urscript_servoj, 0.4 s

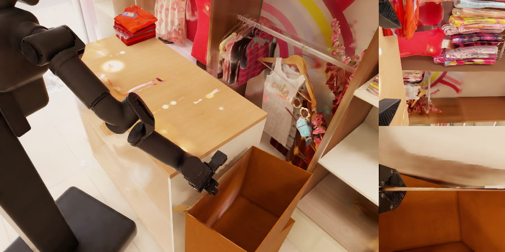R joints 1 -56 25 -28 -57 7 34, 203 -724 386, 40 -8 -91, -20 -98 0, 4. L joints -3 31 17 -63 45 -19 -83, 448 381 721, 62 -76 20, -77 -64 0, 103. Camera -455 -975 1457, 62 36 -70, 51 -86 2
servoj([0.0091, -0.9733, 0.4292, -0.4910, -0.9868, 0.1265, 0.5919]) # right
rq_move(245) # right
servoj([-0.0500, 0.5443, 0.3009, -1.1027, 0.7775, -0.3250, -1.4525]) # left
rq_move(0) # left

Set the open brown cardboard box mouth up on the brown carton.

servoj([-0.0217, -0.9604, 0.4343, -0.4462, -0.9676, 0.1164, 0.6169]) # right
rq_move(145) # right
rq_move(1) # left
